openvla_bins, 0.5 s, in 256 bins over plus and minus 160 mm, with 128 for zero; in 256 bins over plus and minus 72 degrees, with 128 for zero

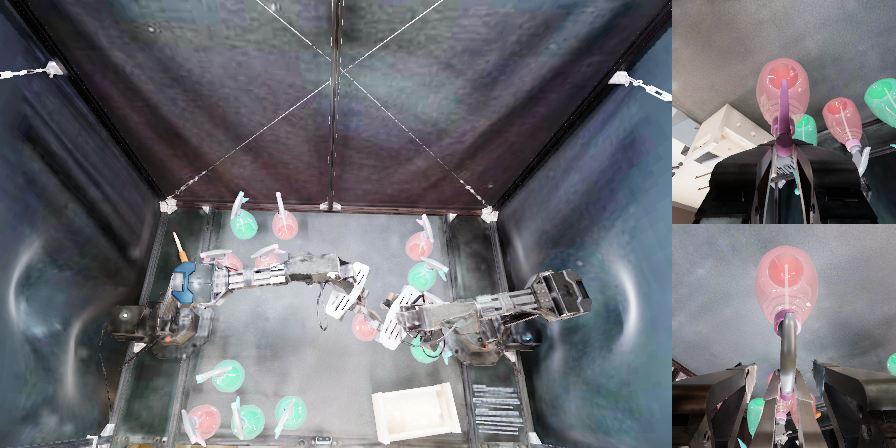R 111 233 973, -36 21 91, -52 77 -38, 41. L 67 223 1005, 32 58 75, 52 -77 37, 10. Camera 1245, 3 -44 -90

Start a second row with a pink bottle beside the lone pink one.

116 136 154 130 131 128 170 128 128 128 128 128 128 0
